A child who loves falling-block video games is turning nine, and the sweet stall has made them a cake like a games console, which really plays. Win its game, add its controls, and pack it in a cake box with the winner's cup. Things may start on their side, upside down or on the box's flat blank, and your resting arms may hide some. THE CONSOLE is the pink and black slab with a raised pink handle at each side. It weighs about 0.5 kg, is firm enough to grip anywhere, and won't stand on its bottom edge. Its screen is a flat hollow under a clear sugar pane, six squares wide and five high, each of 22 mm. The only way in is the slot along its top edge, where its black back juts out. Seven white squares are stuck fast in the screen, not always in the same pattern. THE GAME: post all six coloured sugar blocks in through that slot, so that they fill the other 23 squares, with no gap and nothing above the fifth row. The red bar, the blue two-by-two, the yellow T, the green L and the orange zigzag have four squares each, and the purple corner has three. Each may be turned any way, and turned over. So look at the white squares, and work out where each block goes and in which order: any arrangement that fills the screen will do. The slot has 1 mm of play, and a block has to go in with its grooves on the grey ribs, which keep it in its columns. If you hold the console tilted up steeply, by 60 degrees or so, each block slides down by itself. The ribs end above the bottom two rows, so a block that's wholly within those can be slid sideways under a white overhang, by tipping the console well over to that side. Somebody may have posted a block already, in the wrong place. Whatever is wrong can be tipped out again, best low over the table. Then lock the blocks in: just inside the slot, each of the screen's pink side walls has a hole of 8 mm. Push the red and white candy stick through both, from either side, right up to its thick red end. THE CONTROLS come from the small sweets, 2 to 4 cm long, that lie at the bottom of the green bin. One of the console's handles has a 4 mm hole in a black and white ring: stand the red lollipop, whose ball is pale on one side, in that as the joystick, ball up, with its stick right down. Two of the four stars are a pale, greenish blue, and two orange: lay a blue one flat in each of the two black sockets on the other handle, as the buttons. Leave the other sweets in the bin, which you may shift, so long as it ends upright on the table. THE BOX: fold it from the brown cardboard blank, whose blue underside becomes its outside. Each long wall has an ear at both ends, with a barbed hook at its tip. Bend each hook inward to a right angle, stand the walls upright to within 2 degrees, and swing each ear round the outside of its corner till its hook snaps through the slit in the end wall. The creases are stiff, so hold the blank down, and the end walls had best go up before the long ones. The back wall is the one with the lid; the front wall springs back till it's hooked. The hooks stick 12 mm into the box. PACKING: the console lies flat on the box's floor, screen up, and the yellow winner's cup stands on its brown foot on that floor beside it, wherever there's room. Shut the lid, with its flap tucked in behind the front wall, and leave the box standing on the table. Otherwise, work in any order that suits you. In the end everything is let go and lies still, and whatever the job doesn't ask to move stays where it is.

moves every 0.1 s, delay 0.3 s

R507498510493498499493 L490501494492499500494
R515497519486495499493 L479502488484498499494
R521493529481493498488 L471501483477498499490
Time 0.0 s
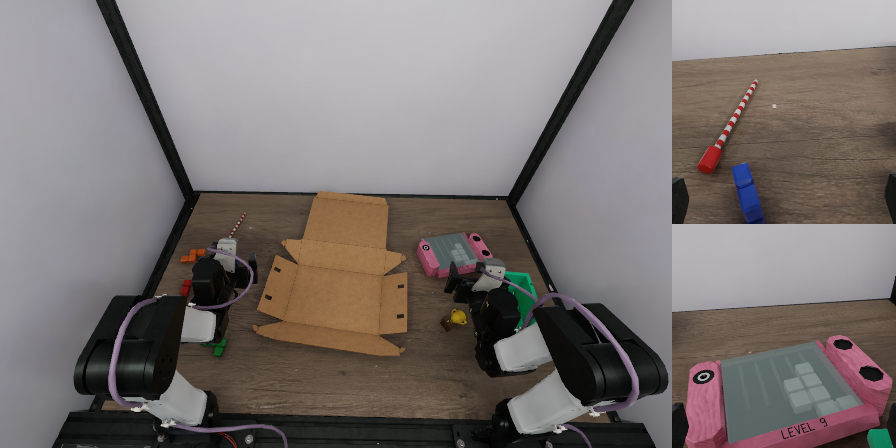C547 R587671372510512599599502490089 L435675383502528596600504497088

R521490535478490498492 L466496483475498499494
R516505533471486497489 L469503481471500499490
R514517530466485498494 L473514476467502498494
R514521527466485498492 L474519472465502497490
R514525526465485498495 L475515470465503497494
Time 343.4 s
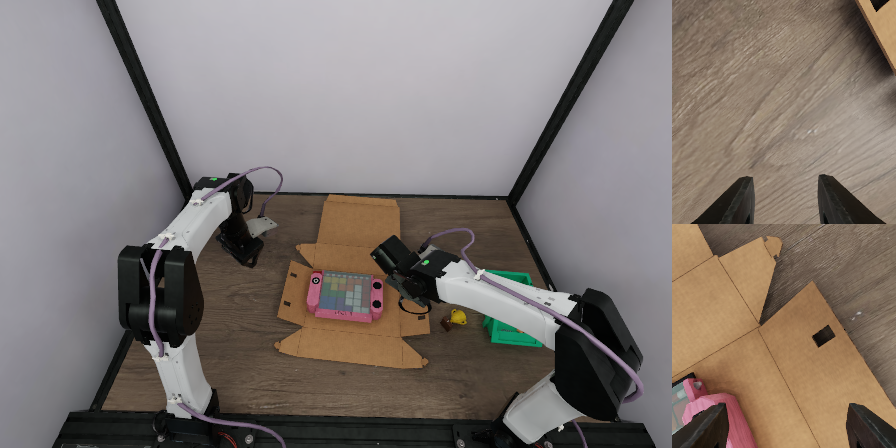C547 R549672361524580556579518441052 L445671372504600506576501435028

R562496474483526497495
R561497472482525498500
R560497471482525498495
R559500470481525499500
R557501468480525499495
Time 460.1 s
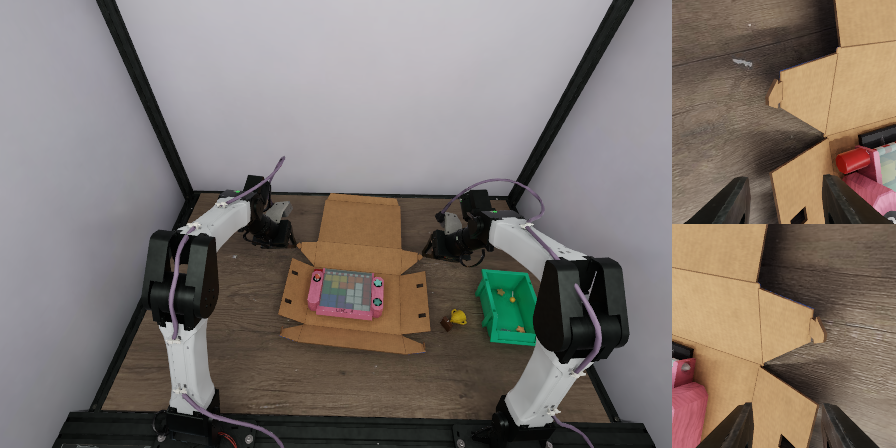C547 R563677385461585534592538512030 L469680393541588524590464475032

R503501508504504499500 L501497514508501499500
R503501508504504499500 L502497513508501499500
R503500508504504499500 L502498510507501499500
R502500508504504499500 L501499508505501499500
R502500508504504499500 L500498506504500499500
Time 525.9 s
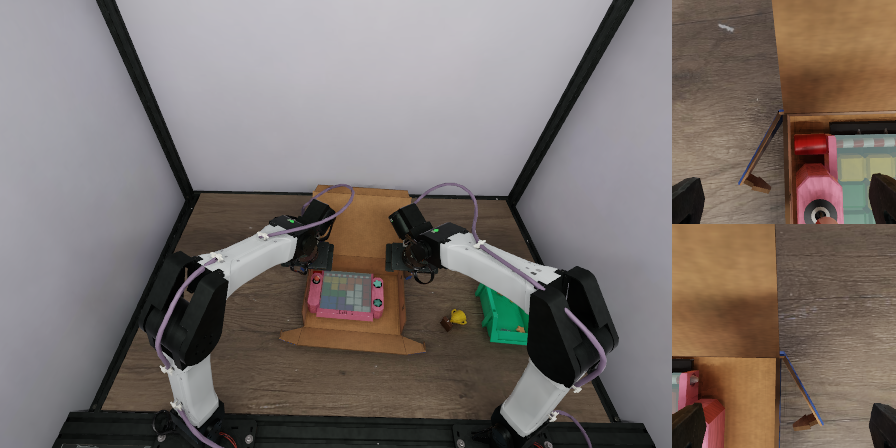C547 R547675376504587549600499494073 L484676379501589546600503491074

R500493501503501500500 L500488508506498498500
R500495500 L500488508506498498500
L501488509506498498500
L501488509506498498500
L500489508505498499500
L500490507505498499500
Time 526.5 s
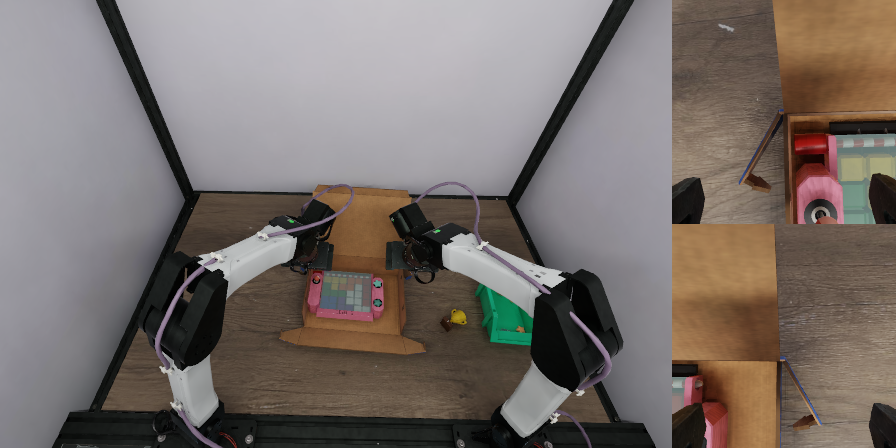C547 R547672377504586551600500493073 L484676379502589546600503491074

L500491506504498499500
L500491506504498499500
L500491506504498499500
L500491506504498499500
L500491506504498499500
L500491506504498499500
L500492505504499499500
L501494504
L501496503
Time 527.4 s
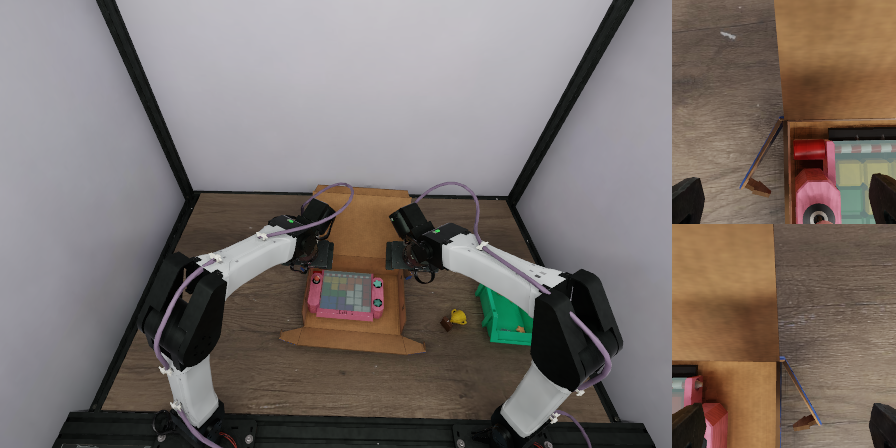C547 R547672377504586551600500493073 L484675380502588548600503492074

L500499502
hold
hold
R500509504500501500500 L499508505500499500500
R500515508 L498515508
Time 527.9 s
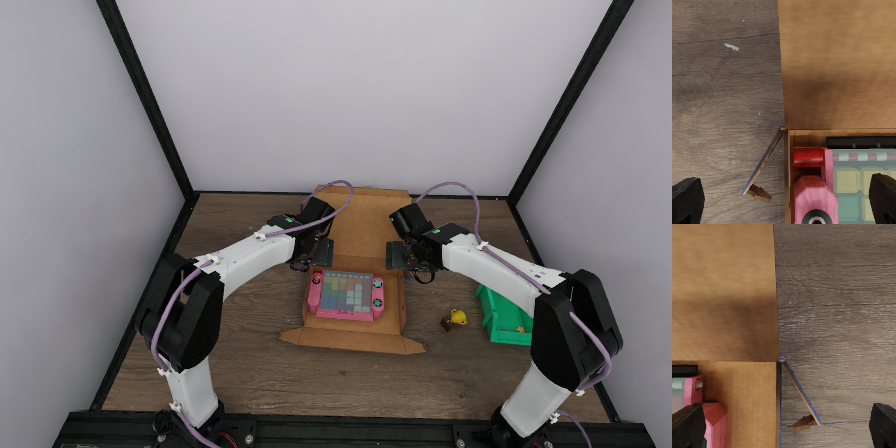C547 R547672377504586551600500493073 L484673381502586551600502492074

R500520510500502500500 L498520510500498501500
R500521512 L496524509499498501500
R500523510 L496528507498498502500
R500522507 L495529504497498502500
R501520505 L496527503497498502500
R501519505 L496525502497498502500
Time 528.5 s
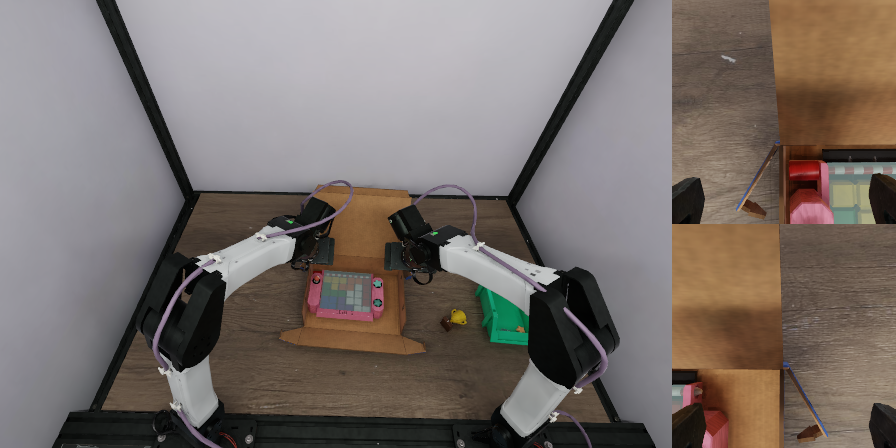C547 R546675378504585552600500492073 L484674383503585553600501493074

R501519505 L496525502497499501500
R501520505 L496526502497499502500
R501518505 L496524501497499502500
R501515505 L497521502497499502500
R501512505 L496518501497499502500
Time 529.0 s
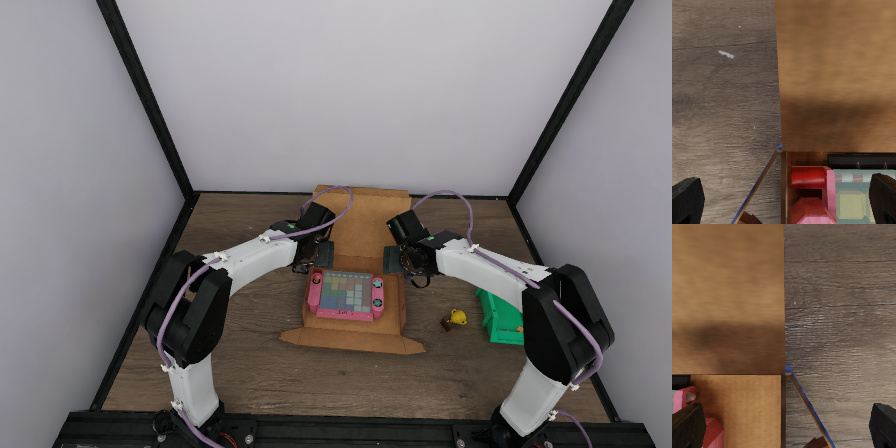C547 R546679378504585552600500492073 L484678383503585553600501494074

R501511504 L496516501497499502500
R502511504 L496517500496499502500
R502511503 L496517500496499502500
R502511503 L496517500496499502500
R502511503 L496517500496499502500
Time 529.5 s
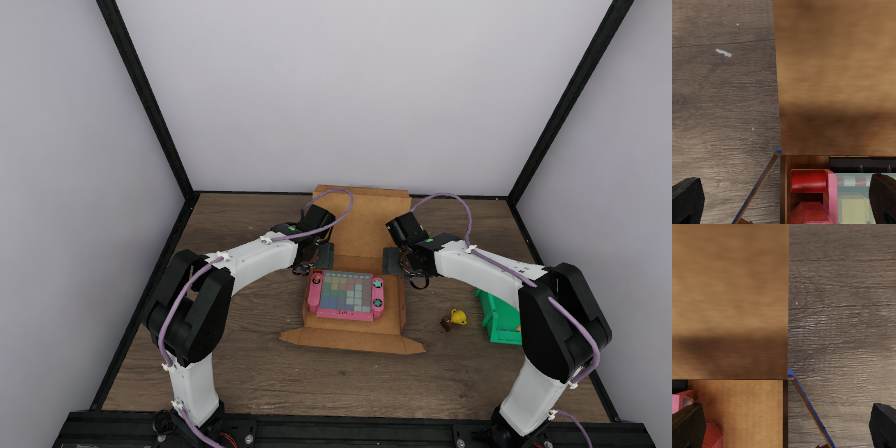C547 R546680379504585553600501492073 L484679384503584554600501494074

R502511503 L496517500496499502500
R502511503 L496517500496499502500
R502511503 L496515500497499502500
R502510503 L497509500
R502506502 L498502500
R502501502
R501499502
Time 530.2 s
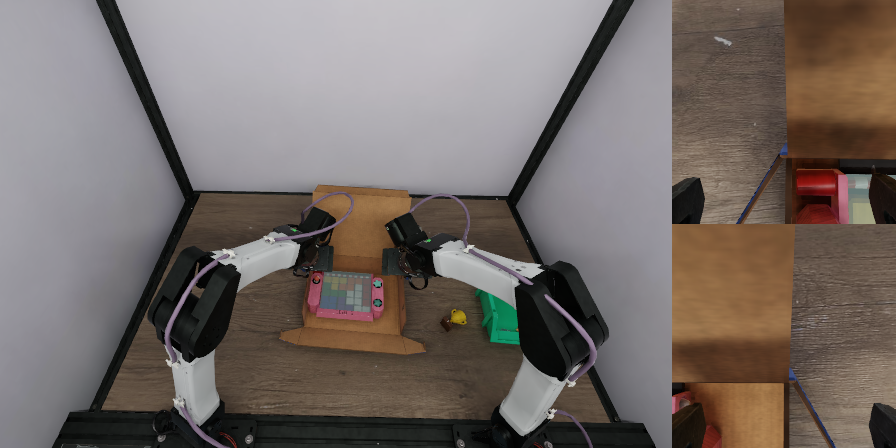C547 R546682379504585552600500492073 L484683384501586551600502495074

R502499501
R502499501
R502499501
R502499501
hold
hold
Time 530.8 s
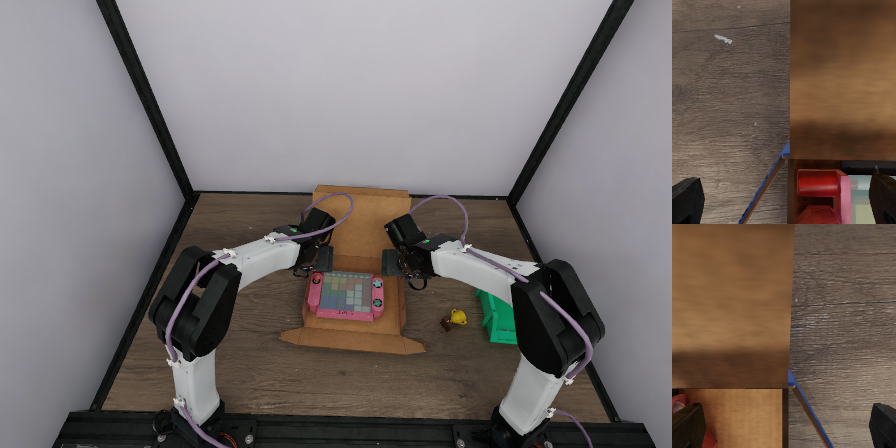C547 R546683379505586551600499492073 L483684384501586551600502495074

hold
hold
hold
hold
hold
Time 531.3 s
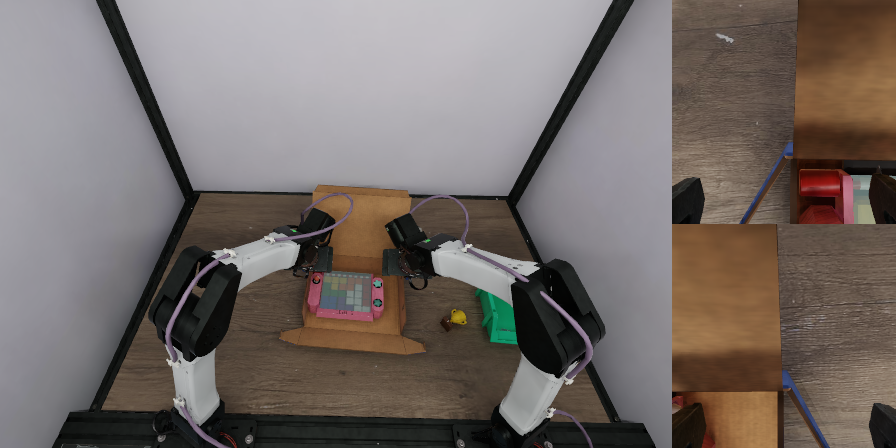C547 R547683379505586551600499492073 L483684384500586551600503495074

R499499500 L501499500
R498499500 L502499500
R498499500500500500460 L502499500500500500460
R498499500500500500460 L502499500500500499460
R498499500500500500460 L502499500500500499460
R498499500500500500478 L503499499500501499478
R496500500500500501483 L504499499499501499483
R495500499500499501494 L505499499499501498494
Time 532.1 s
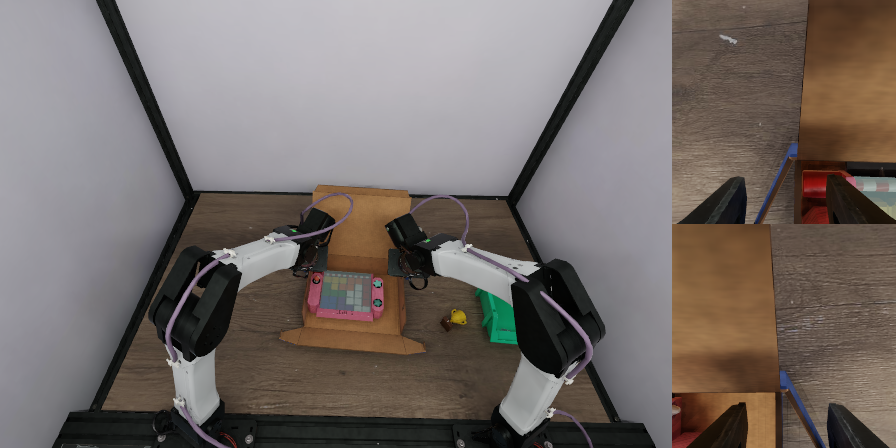C547 R547683379505586551600499491032 L483684384499586551600503495033

R495500499 L504499498
R496500499 L504499499
R496500500 L504499498
R496500500500499501486 L504499498499501499486
R496500499500499501486 L504499499499501499486
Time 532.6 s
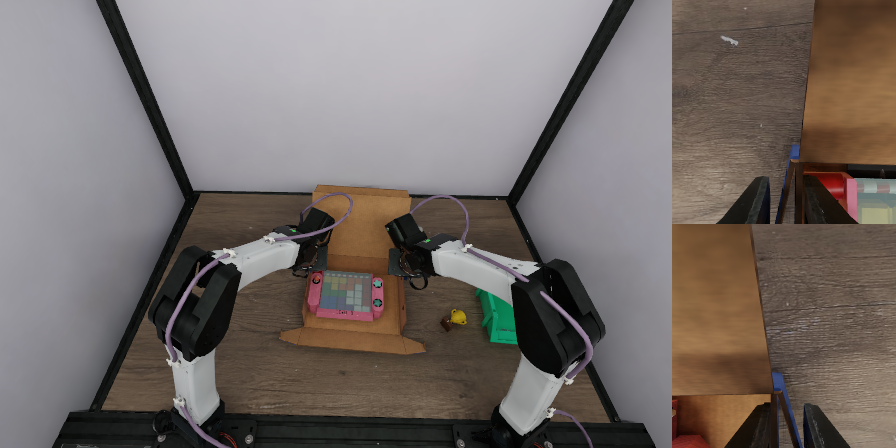C547 R547683380506585552600498490014 L483684384500586551600503496014

R499500499500500500493 L501499499500500500494
L500499499500499500495
L500499499500499500495
L500499499500499500495
hold
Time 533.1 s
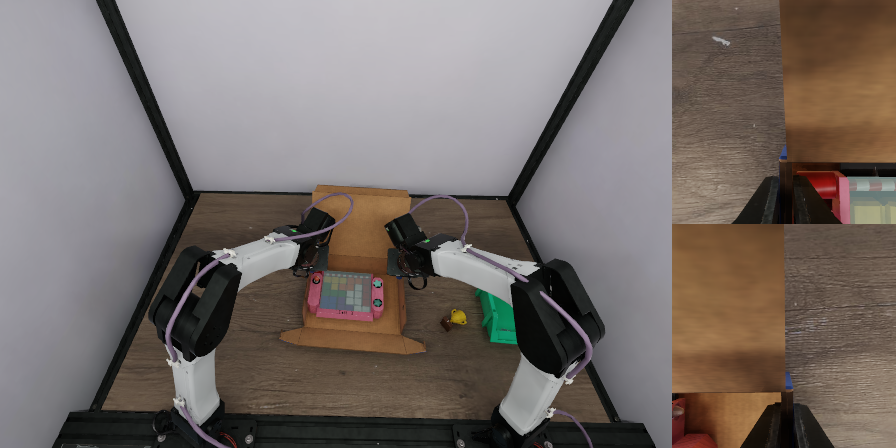C547 R546683380505585552600500491005 L484684384501586551600502494006

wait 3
R500500499499500500540 L500499499499499500539
R500500499499500500540 L500499499500499500539
R500500499499500500532 L500499499499500500532
hold
L502500498
L502500498
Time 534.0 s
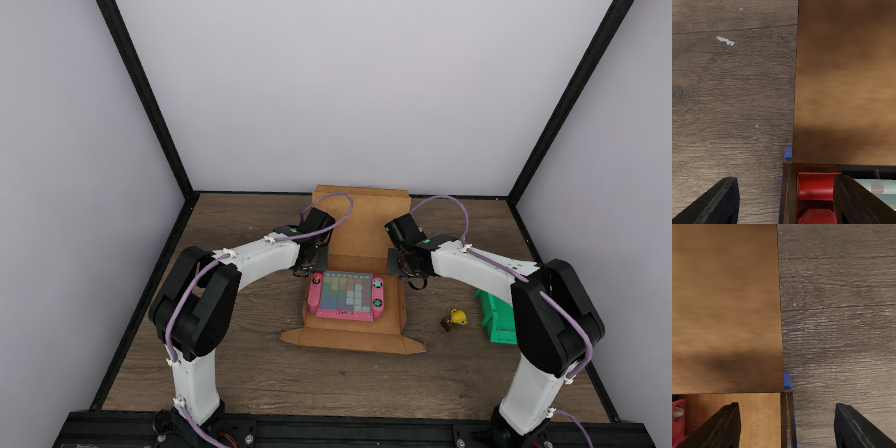C547 R546683380505585552600500491042 L483684384500586551600502496043

L502500498
R499489499 L502489498
R499478500 L502478498
R497467489 L503467487
R493456479 L505456477501503499500
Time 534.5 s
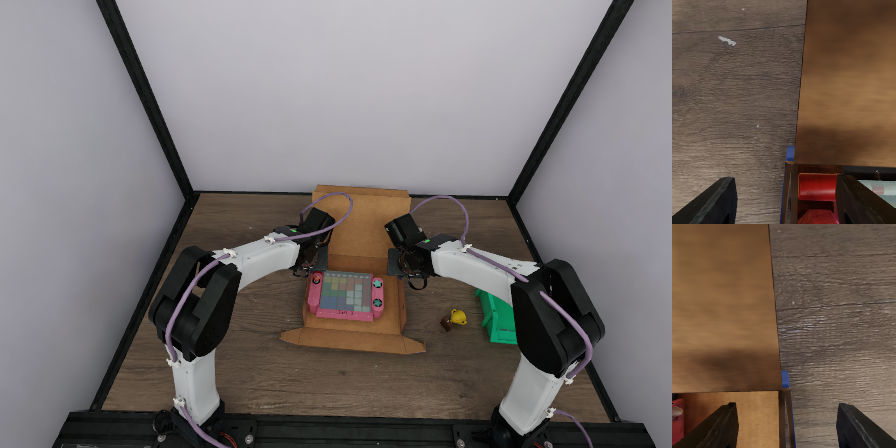C547 R547683379505586551600500490043 L483684384500586551600502497044

R494461476503498501500 L505460474502503499500
R495468479503499501500 L505470477501503499500
R498480487 L502487482
R502490489 L499500485497501502500
R502492490 L498502485497501502500
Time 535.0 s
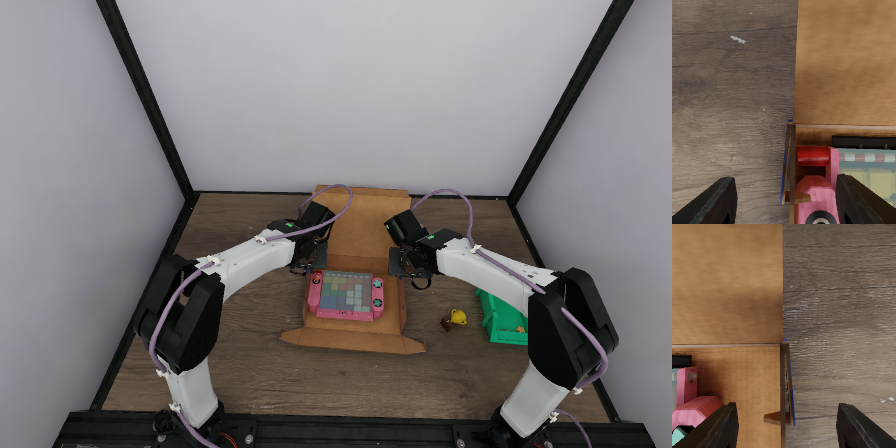C547 R545675374505586551600499492043 L483673379501585552600501496044

R500490489 L498499485498501502500
R500490490 L500496487
R500492492 L501496491
R501495494 L501498493
R501497496 L500500495
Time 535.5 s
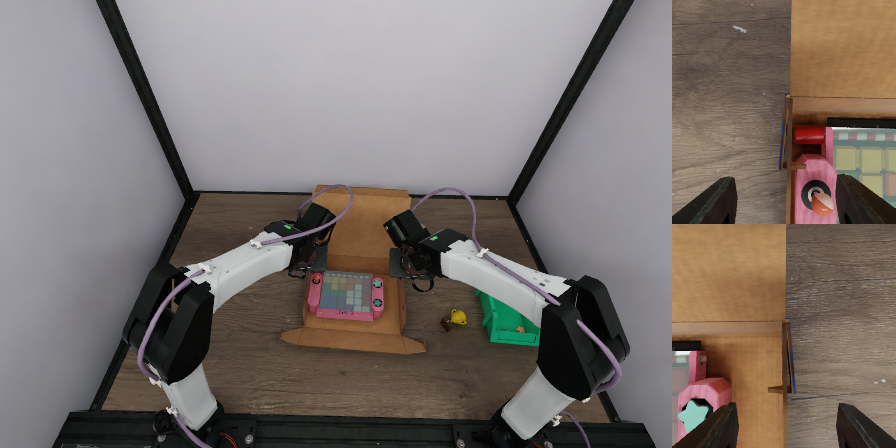C547 R545672371506586551600499491043 L483672375500586551600502496044

R501497496 L500500495
R501496497 L500500495
R501496497 L501500495
R501496497 L501500495
R501496497 L501500495
R501496497 L501500495
R501497497 L501500495
R500497498 L501500495
R500497498 L500499497
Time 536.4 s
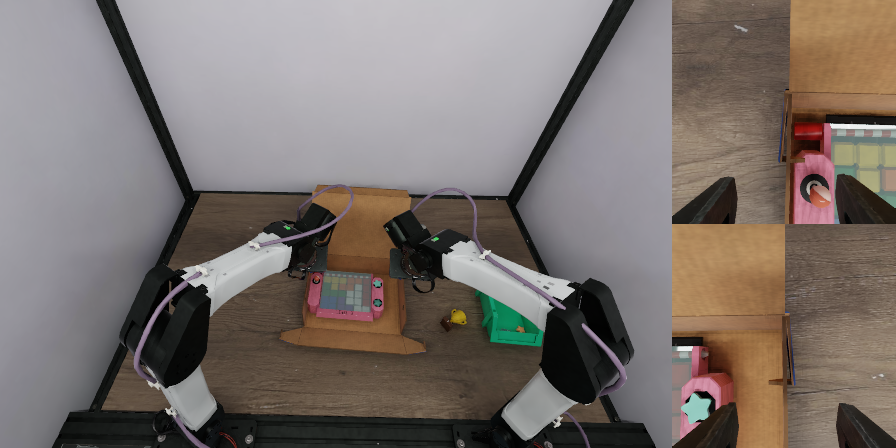C547 R545671370506586551600499491043 L483671375500586552600502496044

R500497498 L500499498
R500497498
R500497498
R500497498
R500497498
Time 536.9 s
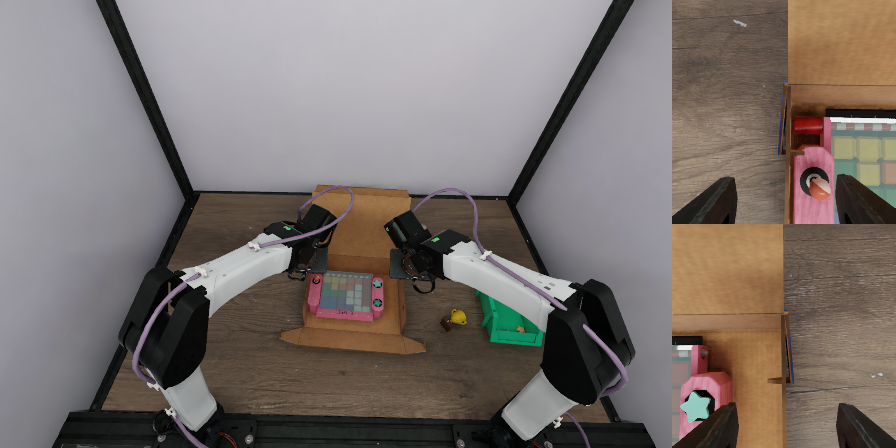C547 R545671369506586551600499491043 L483671373500586551600502496044

R500497498
R500497498
R500497499
R500498499
hold
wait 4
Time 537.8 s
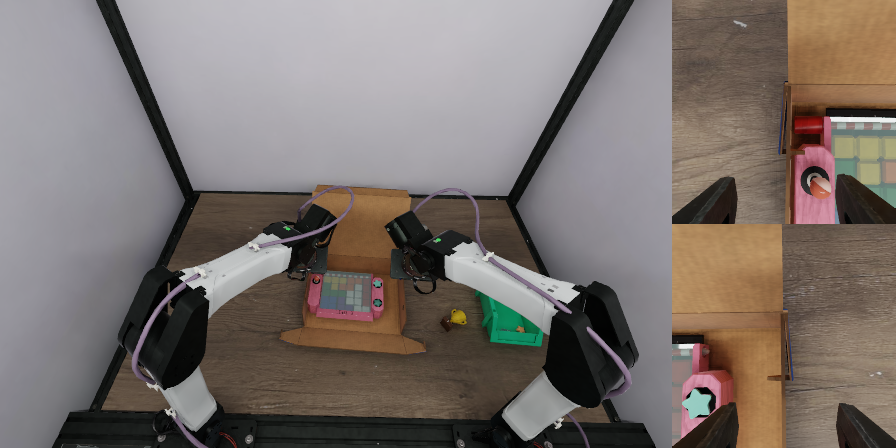C547 R545670369505585552600499491043 L483671373500586551600503495044

R496500491500493496500 L495499487495501498492
R493501482501487491500 L489498475490501496492
R491502476501483488500 L485496462485502495482
R492501477501481487500 L483494455483502494488
R495500482501483487500 L483497455481501495492
R497502483501484486500 L483502451479502495488
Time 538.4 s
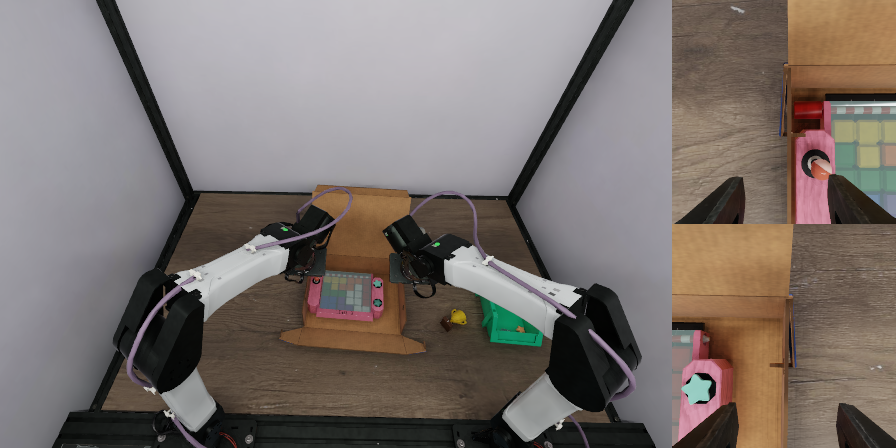C547 R544671366505585552600496496043 L482670369502588547600501493035

R496502481501483486500 L483503450478502495488
R496503481501483486500 L483504450478502495492
R496502480501483486500 L484503449478502495492
R496502480501483485500 L485504448478503494492
R497502482500484486500 L486506451479503495500
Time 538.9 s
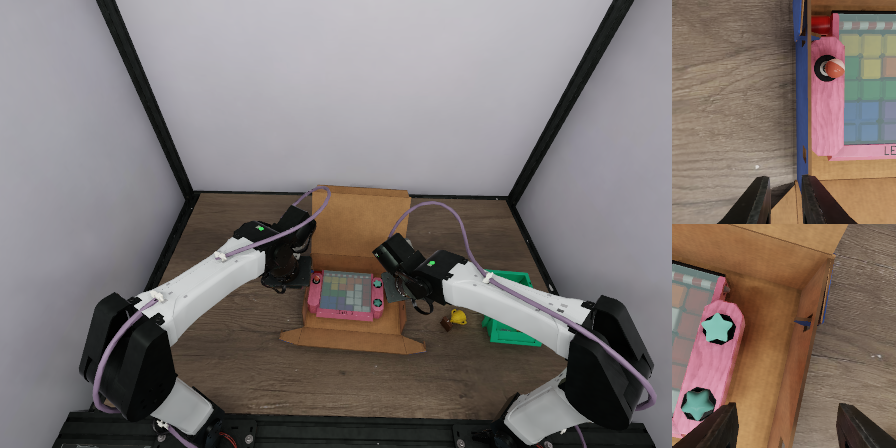C547 R540671357506584554597483517043 L475667354509595530599493492013

R497503478500482484496 L491518463483502496496
R497504476501480482500 L497528476488501497500
R495504471501478481500 L501526487492501498500
R494504470501477480500 L503517497496500498500
R495504472501477480500 L506504505500500497500
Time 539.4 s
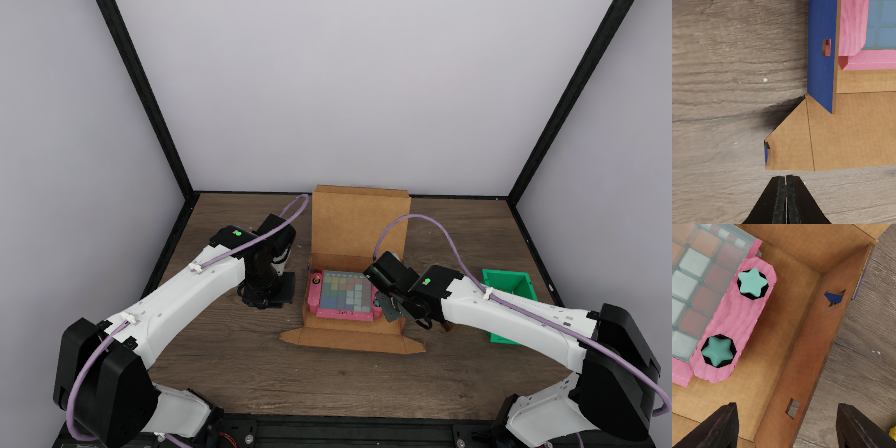C547 R537672349506583556588470535042 L469668339514598511599487492000

R496504472501477479500 L506502507
R496504472502477479500 L504502505
R496503472502477479500 L504502504
R497504472502477479495 L504502504
R497503473502478478500 L504502504
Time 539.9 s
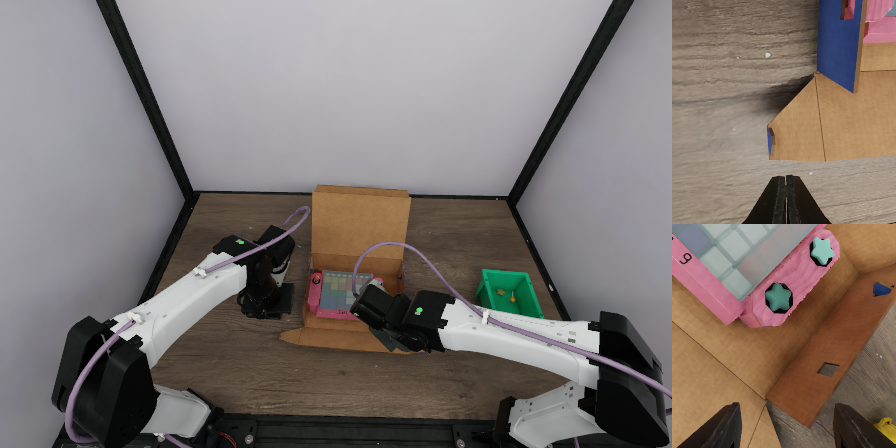C547 R532673337505581559567454558040 L469673336514599506599487492000

R497504473502478478500 L504502504
R497505472502478478500 L504502504
R497507475502478478500 L504502504
R497510478502480479500 L503502504
R499510484502484481500 L502502503
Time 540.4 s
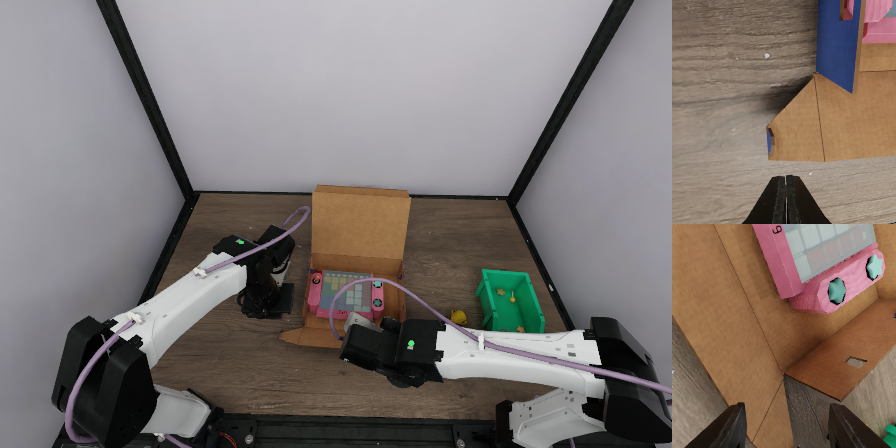C547 R527673325503579562538442572036 L469673336514599506599487492000

R501513493501489485500 L501502503
R503514500501494488500 L500501502
R504515505501497491500 L500501502
R503516505501497492500 L500501502
R502516505501498494500 L500501502
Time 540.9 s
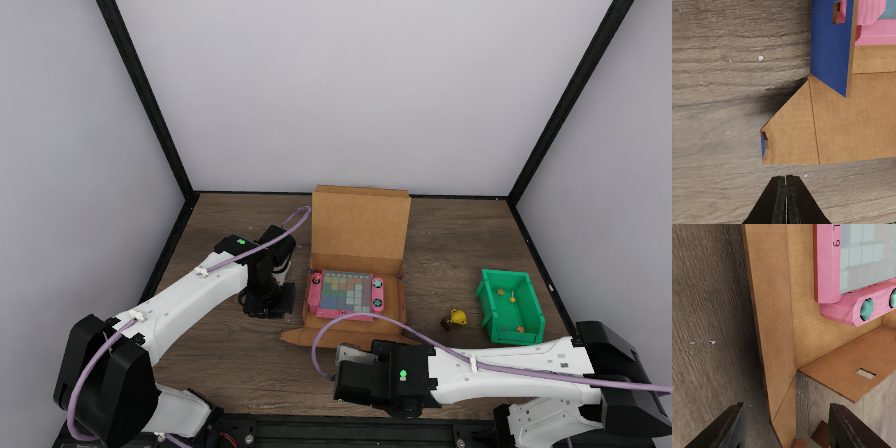C547 R525675317502578563512437577036 L470673336515599506599485492000

R500515506501498495500
R500515506501498495500
R500513506501499495500
R500510506501499495500
R501507506501500496500
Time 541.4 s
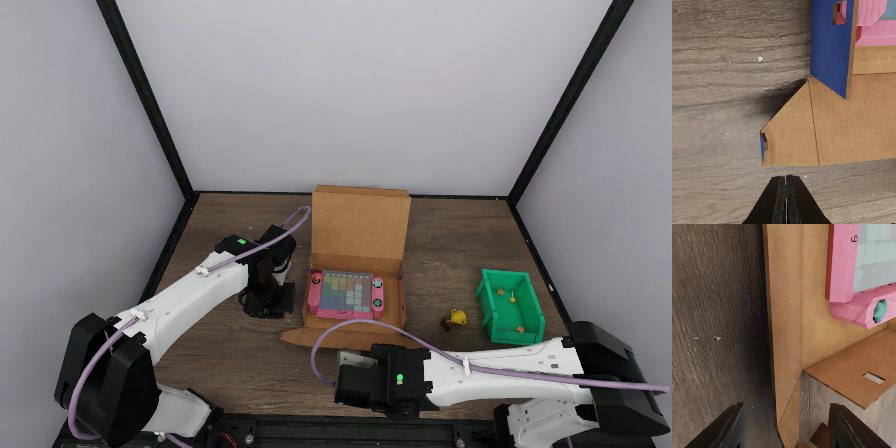C547 R525678317503577563508437577036 L470673336515599505599485492000

R501506505501500496500
R502506505500500496500
R502506505500500495500
R502506504500500495500
R502506504500500496500
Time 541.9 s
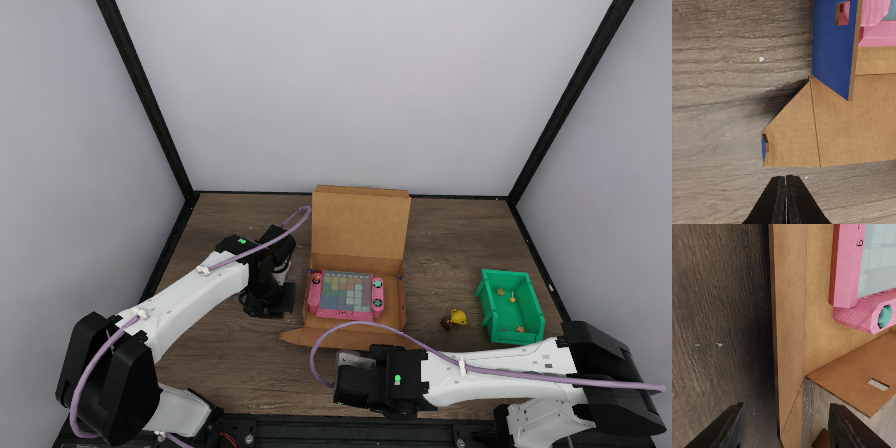C547 R525680317503577564507436577036 L470673337515599505599485492000

R502506504500500496500
R502506504500500496500
R502506504500500496500
R502506504500500496500
R502505503500500496500
R501503502500499497500
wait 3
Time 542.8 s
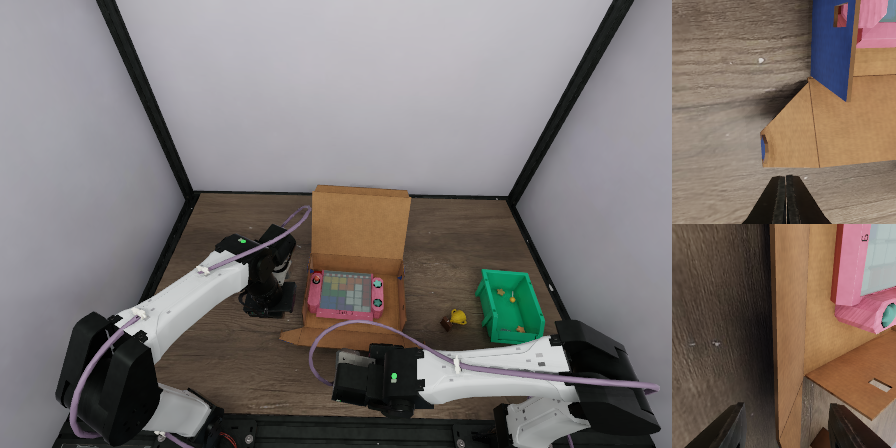C547 R526681318505577563505436577036 L470673337515599505599485492000

R496509503
R493519506501501500500
R493525513
R495524518
R495514516
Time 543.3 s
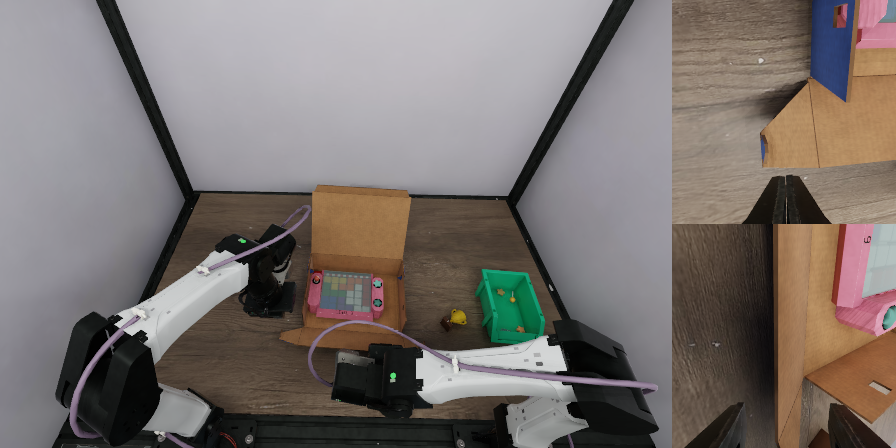C547 R525682319505577563504436577036 L470673337515599505599485492000

R494507516
R494505513
R496506513
R498506510
R497499510
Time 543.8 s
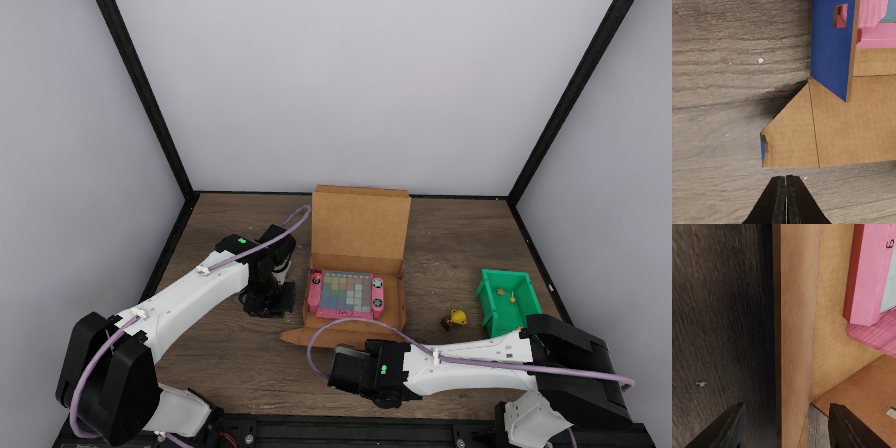C547 R525689324507577564505436577036 L470673337515599505599485492000

R498492511
R498492509
R496492505
R493492501
R492492500499500503500
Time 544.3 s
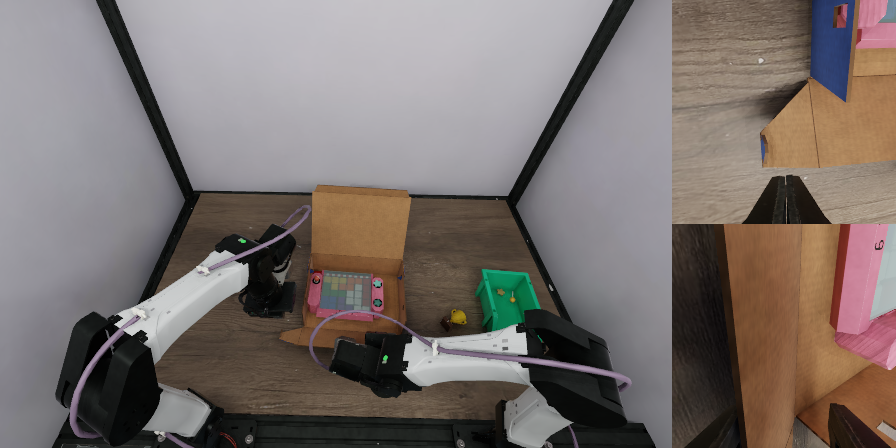C547 R526690329508576564504435576036 L470673337515599505599485492000

R492492500499500504500
R492492500499500504500
R492492500499500504500
R492492500499500504500
R492492500499500504500
R492492500499500504500
R493493500500500503500
R496495500
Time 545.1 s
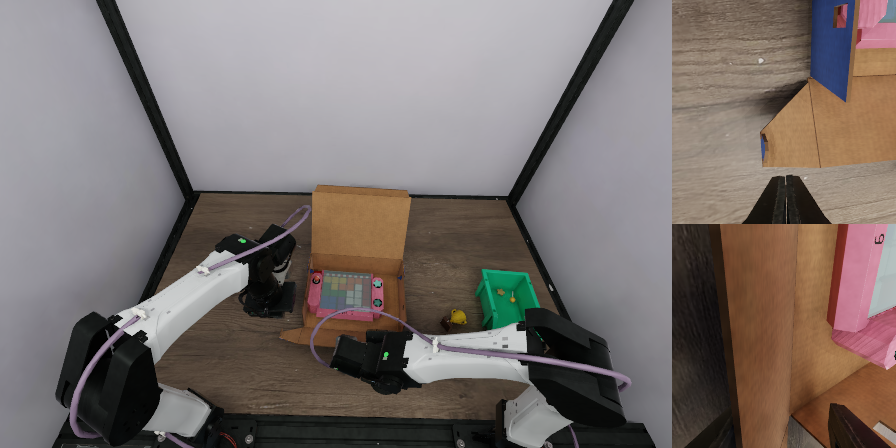C547 R526690330509576564503436577036 L470673337515599505599485492000

R498497500
R498497500
R498497500
R498497500
R498497500
R498497500
R498497500
R498497500
R498498500
R499498500
R499500499
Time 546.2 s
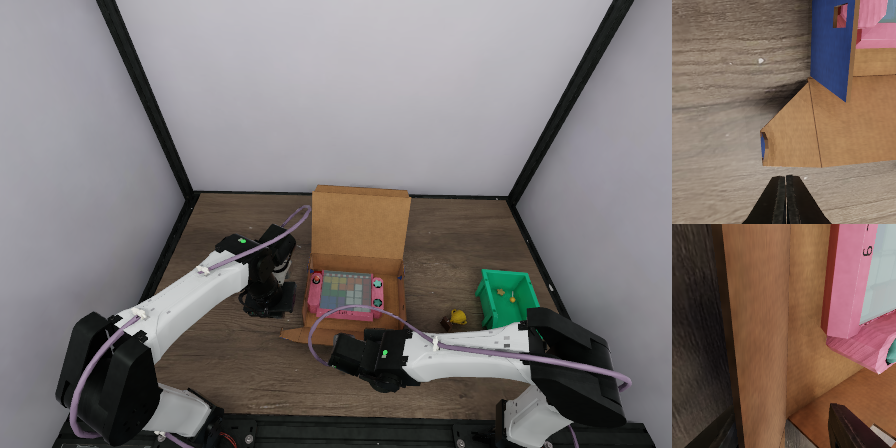C547 R525688330508577564504436577036 L470673337515599505599485492000

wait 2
R500500499500500501495
R500500500500500501495
R500500500500500501492
R500501500500500500492
R500501500500500500492
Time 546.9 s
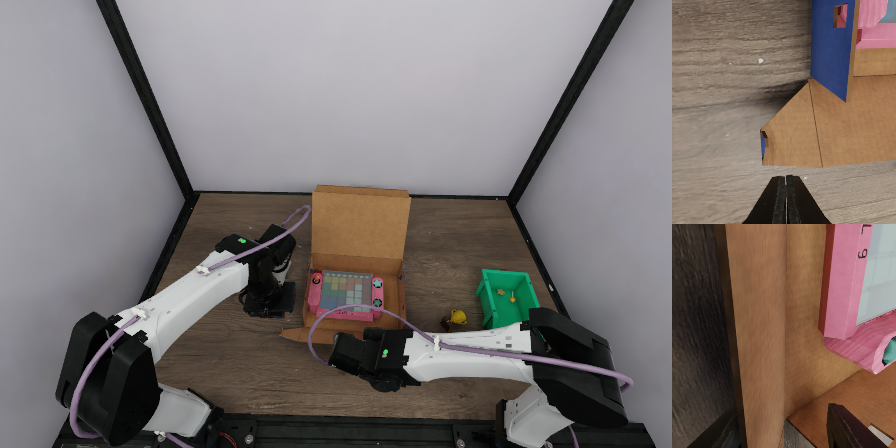C547 R524688330507577564505436577033 L470673337515599505599485492000

R500501500500500500492
R500501500500500500492
R500501500500500500492
R500501500500500500492
R500501501500500500493
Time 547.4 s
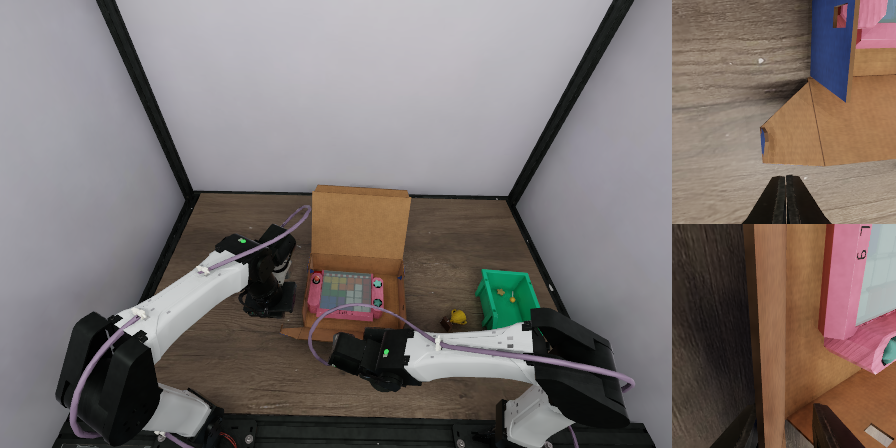C547 R524688330506577563505436577020 L470673337515599505599485492000

R500501501501500500494
R500500501501500500495
R500500501501500500495
R500500501501500500495
hold
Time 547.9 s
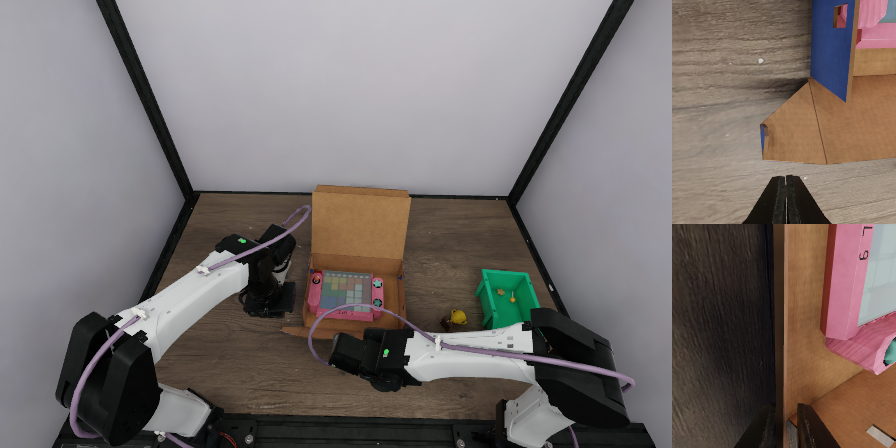C547 R524688330506577563505437577007 L470673337515599505599485492000

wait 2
R500500501501499499506
R501498504494499499500
R501496507487499500500
R501495509481499500500
R501495510477499501500
R501495509476499501500
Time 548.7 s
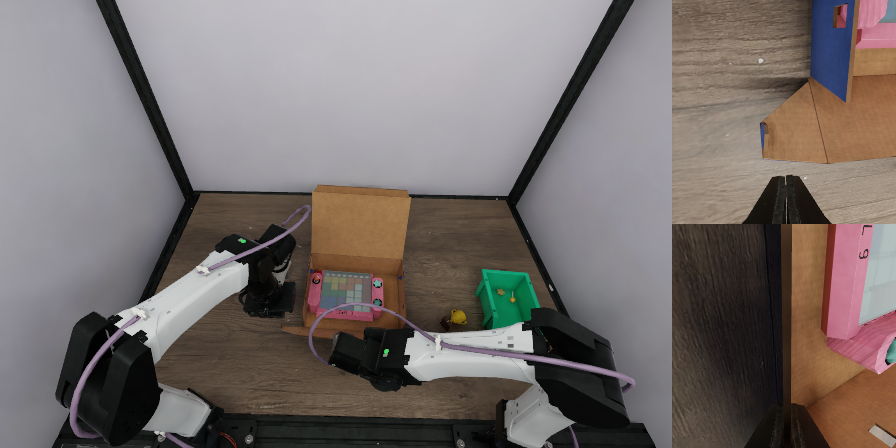C547 R524688330506579561506439579003 L470673337515599505599485492000

R501496509475499501500
R500499508474499501500
R499502508474500501500
R499504503480500501500
R499504502482500501500
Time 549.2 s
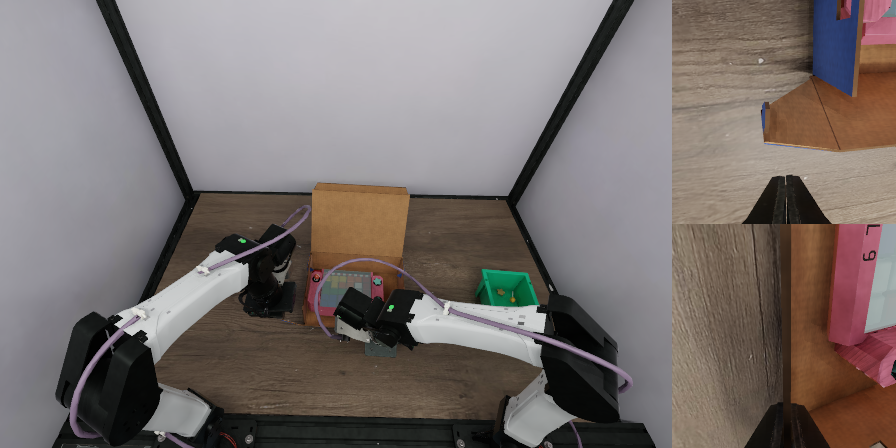C547 R525684335504592538507462592003 L470673337515599505599485492000

R500504501483500501500
R500504502481500501500
R500505502480500501500
R500504502479500501500
R499504501481500501500
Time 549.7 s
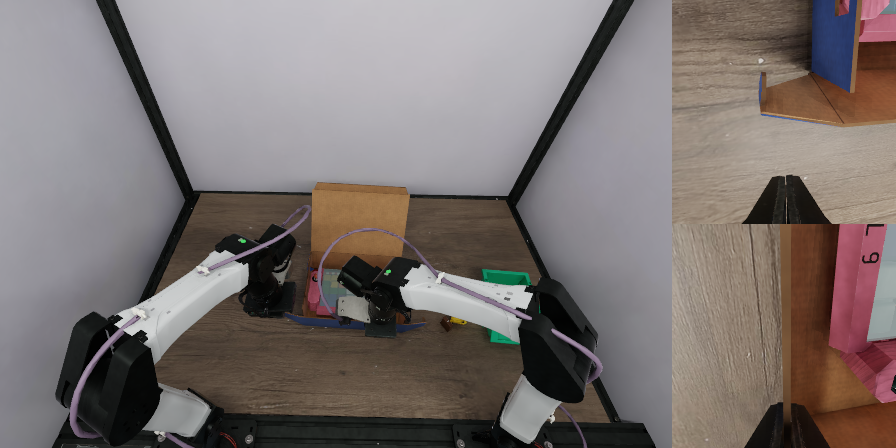C547 R525684338503598517508483598003 L470673337515599505599485492000

R499504498486501501500
R499504495491501501500
R499503493494501500500
R499503494495501500500
R499503495495501500500
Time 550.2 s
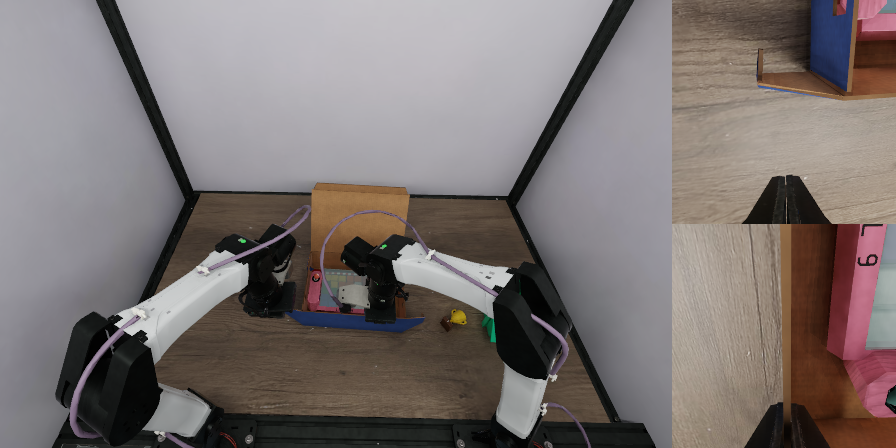C547 R525684341501600500508500600003 L470673337515599505599485492000

R499503495495501500500
R499503495495501500500
R499503495495501500500
R499503495495501501500
R499503495495501500500
R499503495495501500500
R499503495496501500500
R499503495496501501500
R499503495496501501500
R499503495496501501500
